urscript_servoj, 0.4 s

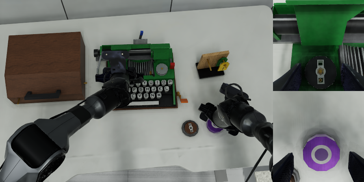R joints 13 93 -39 -13 35 55, 260 -288 47, 13 -10 -99, -56 -83 1, 69. L joints -43 126 -87 51 35 -80, 441 8 74, 64 -2 -77, -3 -100 0, 49. Camera 23 -17 946, 37 -2 -93, -7 -100 0
servoj([0.2197, 1.6174, -0.6745, -0.2345, 0.6025, 0.9597]) # right
rq_move(79) # right
servoj([-0.7520, 2.2062, -1.5231, 0.8866, 0.6036, -1.4038]) # left
rq_move(131) # left

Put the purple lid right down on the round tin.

servoj([0.2161, 1.6703, -0.6257, -0.2796, 0.4927, 0.9914]) # right
rq_move(77) # right
rq_move(128) # left
